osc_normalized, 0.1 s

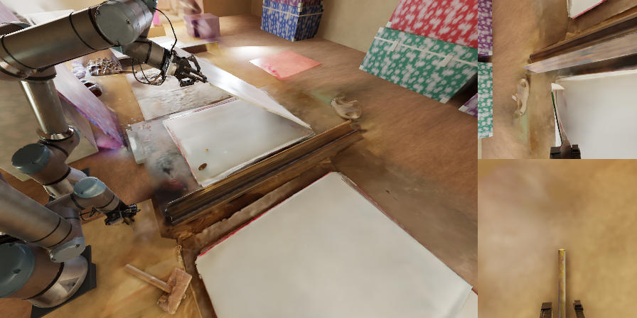R 195 -54 19, -1 0 -100, -99 -14 1, 20. L 727 121 515, 81 -5 -58, -58 3 -82, 10. Camera 492 -586 845, 33 56 -76, 87 -50 1

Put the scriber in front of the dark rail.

[0.074, 0.038, 0.086, 0.001, -0.001, -0.067, 0.18, 0.000, 0.000, 0.000, 0.000, 0.000, 0.000, 1.00]
